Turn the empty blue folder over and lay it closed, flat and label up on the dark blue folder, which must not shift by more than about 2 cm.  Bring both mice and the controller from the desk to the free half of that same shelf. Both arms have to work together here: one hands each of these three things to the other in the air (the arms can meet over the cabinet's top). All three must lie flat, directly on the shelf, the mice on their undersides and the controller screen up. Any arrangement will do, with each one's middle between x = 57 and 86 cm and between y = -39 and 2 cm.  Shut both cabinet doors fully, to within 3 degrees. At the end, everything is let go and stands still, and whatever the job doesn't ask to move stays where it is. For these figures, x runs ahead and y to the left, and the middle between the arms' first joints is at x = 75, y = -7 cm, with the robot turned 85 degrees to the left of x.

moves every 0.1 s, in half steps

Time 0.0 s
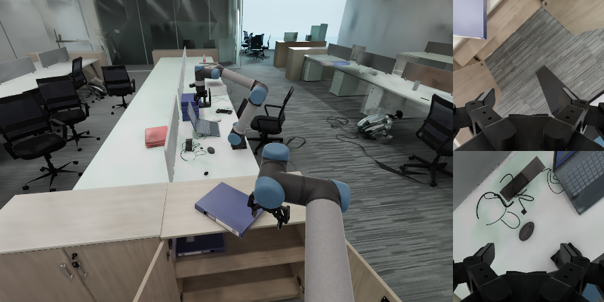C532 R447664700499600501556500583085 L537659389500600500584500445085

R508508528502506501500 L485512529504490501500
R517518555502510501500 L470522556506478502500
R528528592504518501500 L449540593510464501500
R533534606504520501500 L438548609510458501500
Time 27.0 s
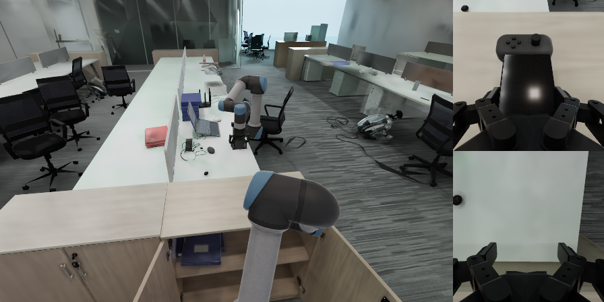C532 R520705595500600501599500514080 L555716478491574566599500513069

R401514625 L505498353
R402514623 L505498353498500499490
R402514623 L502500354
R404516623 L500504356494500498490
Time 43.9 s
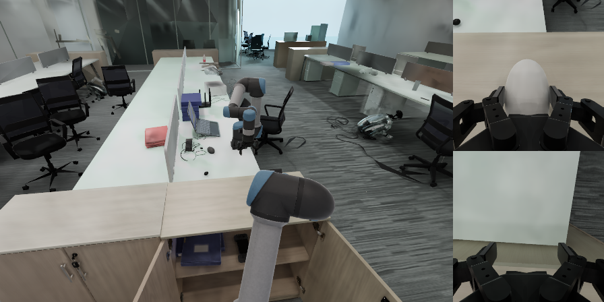C532 R536707574500600500598499520080 L560716502490572569599501513058

R417504627499492502500 L521498354
R415506627499492502500 L522500352501500498490
R415506627498492499500 L522500352
R415506627498492499500 L522498352499500498490
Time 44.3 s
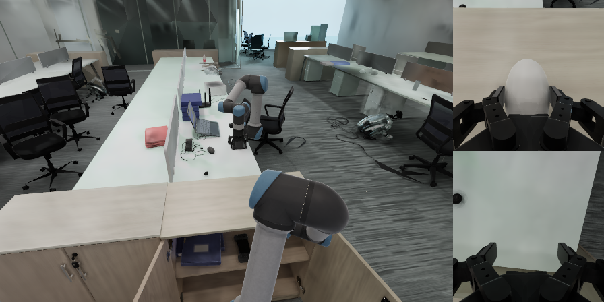C532 R521709598500600501597500525080 L563716474491572568599500513058

R417508627498492499500 L521504354
R417514627499492502500 L523508354496500499490
R420524626499492502500 L523522361496500499490
R420530624499494502500 L523532363494500498490
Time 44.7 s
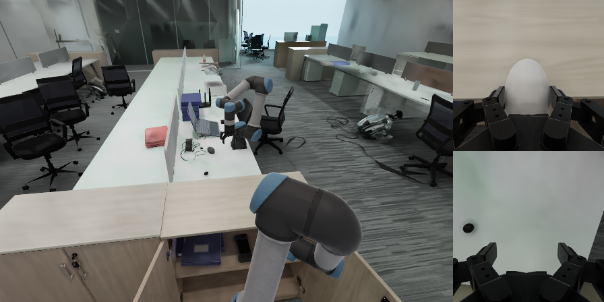C532 R506712621500600500596500530080 L567718447491574567599500513058

R424542621500494500500 L519558382494500498490
R424548619500494500500 L517576396492500498490
R424556619500494500500 L513606431494500498490
R424556619499494502500 L509622450
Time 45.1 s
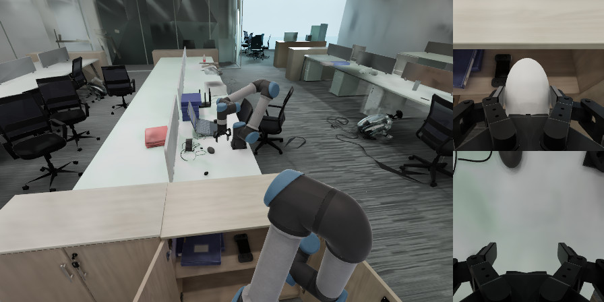C532 R490722646500600500594499534080 L570735426492577563599500513058

R427558618499494502500 L504636487
R427558618500494500500 L501640504
R426560620500494500500 L497638537
R424560619500494500500 L494632553
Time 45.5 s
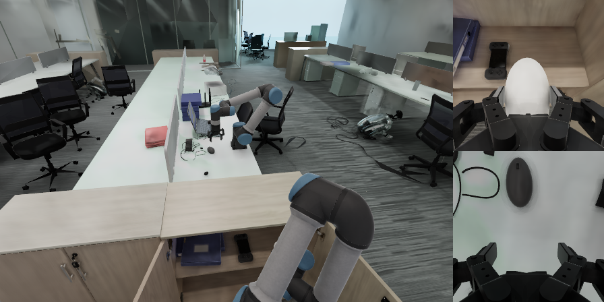C532 R476734668501600500593499537080 L570760429492577563599500513058

R428562614499494502500 L489624578502500501490
R432562607 L486620588504500501490
R447568586500496500500 L485616598506500502490
R458574571 L485616596
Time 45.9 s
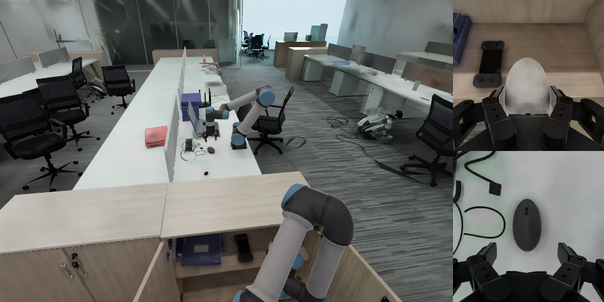C532 R465746686500600500592500540080 L568781445491575565599500513058

R475570542 L485616598504500499490
R486564527500498500500 L485616598504500499490
R495544509 L485612598
R498532506 L484610593504500501490
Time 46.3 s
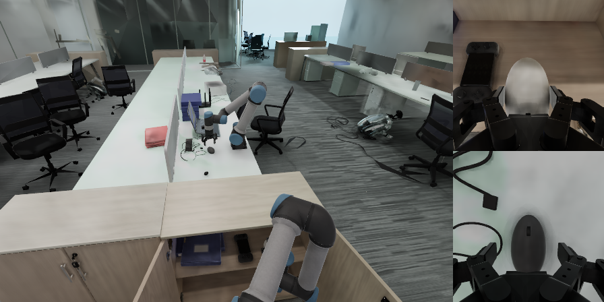C532 R462757691500600500591500541080 L565802464492574567599499513058

R499512502 L483602589
R499506502 L485598585
L489580572
L491568558
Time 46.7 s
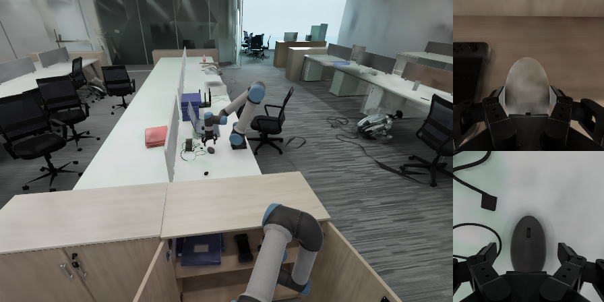C532 R462758691500600500591500541080 L563816478491573568599499513058

L491544535
L492532525
L495516509
L497512503
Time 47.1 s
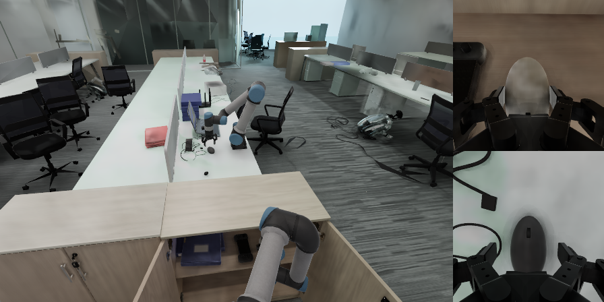C532 R462758691500600500591500541080 L562822483491573568599499513058

L499506498
L499506498
L499506498
L499504498
hold
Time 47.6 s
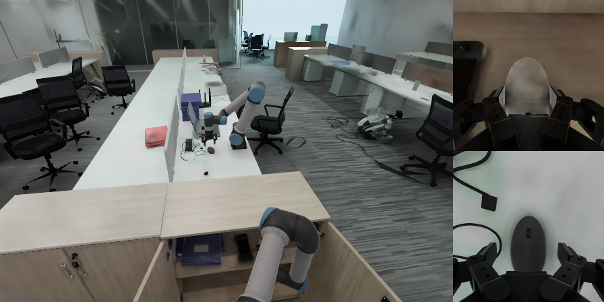C532 R462758691500600500591500541080 L562822483491573568599499513058

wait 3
R502508501 L500510500
R502518499 L500518500
R503532497500502500500 L500528500
R503538497 L500530500
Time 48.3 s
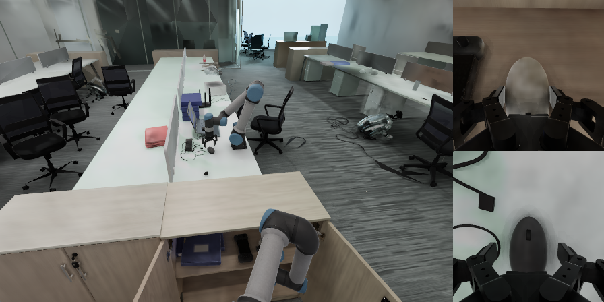C532 R462761691500600500591500540080 L562826483491573568599500513058

R505538497 L500528500
R504534499 L500522500
R502524499 L500514500
R502518499 L500510500
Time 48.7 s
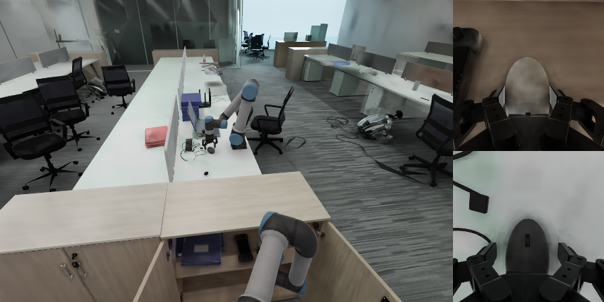C532 R463767690500600500592500540080 L562830483491573568599500513058

R502508499
R502504499
R502498499500502500460 L499498498500498500522
R501496498500502500460 L499496496500498500522
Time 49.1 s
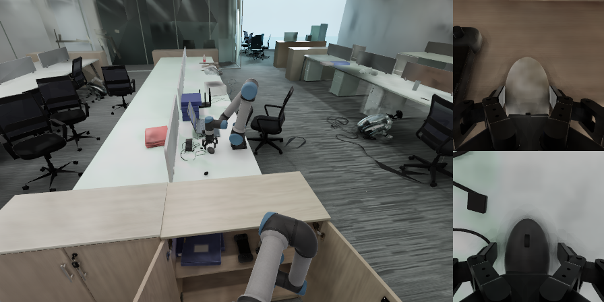C532 R463767690500600500592500540071 L562830483491573568599500514060

R500494500500500500460 L502494494500500500522
R500494500500500500460 L503492497502500501517
R500494500500500500460 L504492499
R500496500500500500460 L504492501
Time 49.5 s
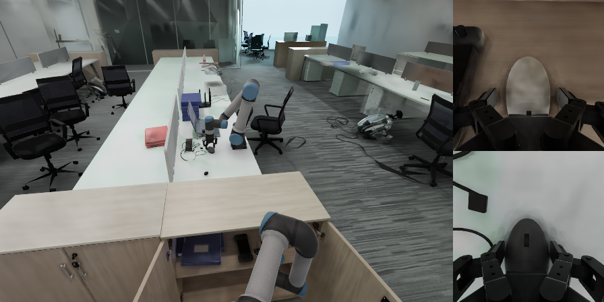C532 R463766690500600500592500539058 L562830482490573568599500514080

R498498499500500500460 L506496502
L506496502
L505494504
L504496501
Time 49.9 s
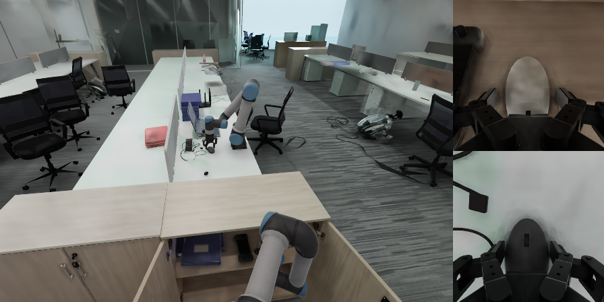C532 R463766690500600500592500540058 L562830482490573568599500514080

L504496501
hold
hold
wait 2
R502480499 L502484488
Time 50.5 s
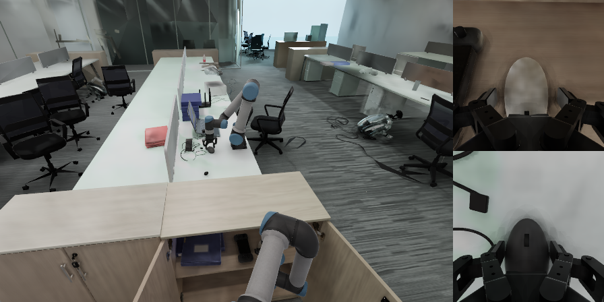C532 R463766690500600500592500540058 L562829482490573568599500514080

R502460499 L504468472
R508434486 L506446452
R514426475 L509434442
R527416452500502500490 L511418430498500499505
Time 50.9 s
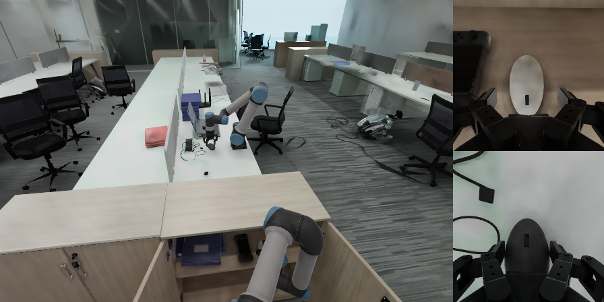C532 R465755687500600500592500539058 L563819473490573568599500514080

R535414440 L514406421498500499505
R550414419500504500490 L514396412498502499505
R556416411499506502490 L513394410
R562422400499506502490 L513390410
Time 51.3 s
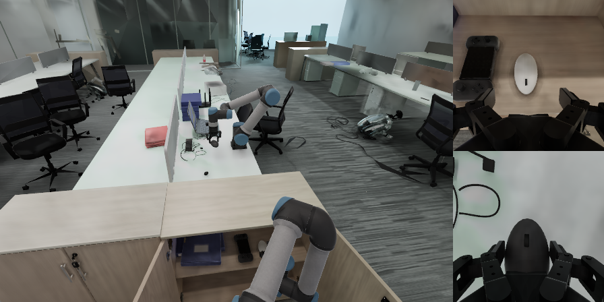C532 R473741675501600500593499537058 L565803458491574567599500513085

R562426398499506502490 L513390410498500499500
R566436393500506500490 L514384421
R569442391500508500490 L511380430496500499500
R570452387500508500490 L507372448
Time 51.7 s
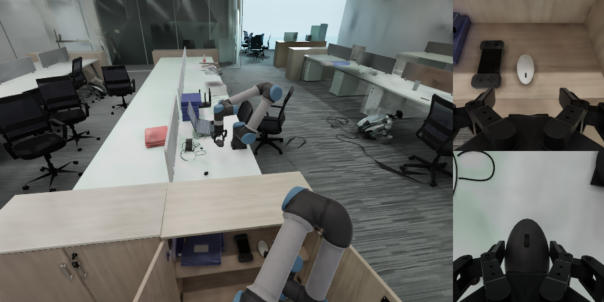C532 R486727653500600500595500533058 L568779442491575566599500513085

R571458384500508500490 L506368458496500501500
R573462382500508500490 L503362476
R573464382500508500490 L502358486496500501500
R573464384500508500490 L499358502
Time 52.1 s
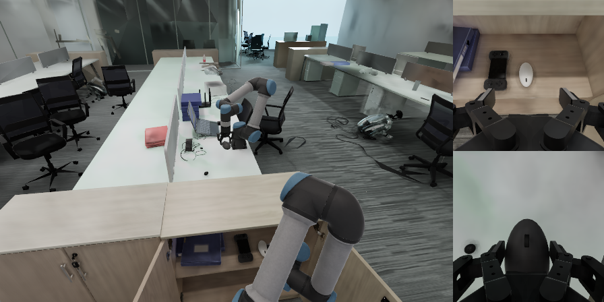C532 R498721634500600500596500528058 L568757438491576565599500513085

R571466382500508500490 L500358508
R573470382500508500490 L494366525
R573476382500508500490 L493372538
R573484382500506500490 L489390564
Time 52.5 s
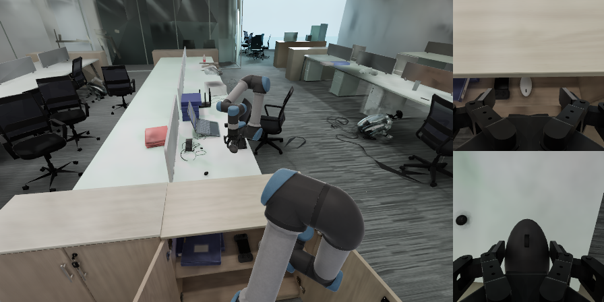C532 R513715609500600500597500523058 L568729443491576564599500513085

R575492378500506500490 L486400579502500499500
R575500378 L483420604504500499500
R575504378500506500490 L481430618506500500500
R575506378 L479442630
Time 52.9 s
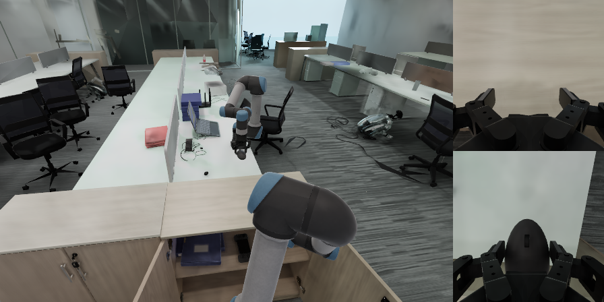C532 R527714587500600500598500520058 L565713462492574566599499513085

R575508378500506500490 L477446631504500501500
R575508378 L479456632504500501500
R576508379500506500490 L478464633506500502500
R576508381 L477476637
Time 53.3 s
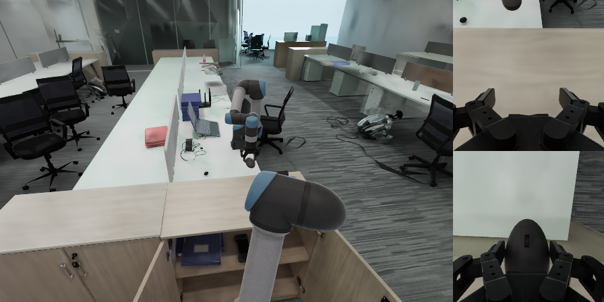C532 R539715567500600500598500517058 L563705483491572569599499513085

R572508386500506500490 L477484639
R561508403 L477496639499498502500
R550506419500504500490 L477502637
R533504445 L479506617502500501500
